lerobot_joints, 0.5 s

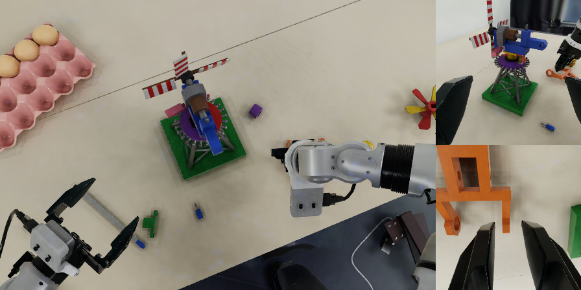R joints -82 -66 83 -14 -28 -10 64, 286 -141 52, 26 -8 -96, 27 96 0, 23. L joints -29 92 -45 -5 -86 -29 -44, 284 162 194, 51 -86 -6, -86 -51 0, 81. Camera 141 53 829, 26 -9 -96, -33 -94 0
{"right_j1.pos": -82.3, "right_j2.pos": -66.2, "right_j3.pos": 83.3, "right_j4.pos": -13.8, "right_j5.pos": -27.9, "right_j6.pos": -9.9, "right_j7.pos": 63.7, "right_grip.pos": 28, "left_j1.pos": -28.9, "left_j2.pos": 91.9, "left_j3.pos": -45.2, "left_j4.pos": -4.7, "left_j5.pos": -85.7, "left_j6.pos": -29.4, "left_j7.pos": -44.2, "left_grip.pos": 99}

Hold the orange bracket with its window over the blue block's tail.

{"right_j1.pos": -81.7, "right_j2.pos": -65.9, "right_j3.pos": 83.6, "right_j4.pos": -13.4, "right_j5.pos": -27.9, "right_j6.pos": -9.9, "right_j7.pos": 63.5, "right_grip.pos": 27, "left_j1.pos": -28.9, "left_j2.pos": 91.9, "left_j3.pos": -45.2, "left_j4.pos": -4.7, "left_j5.pos": -85.7, "left_j6.pos": -29.4, "left_j7.pos": -44.2, "left_grip.pos": 100}
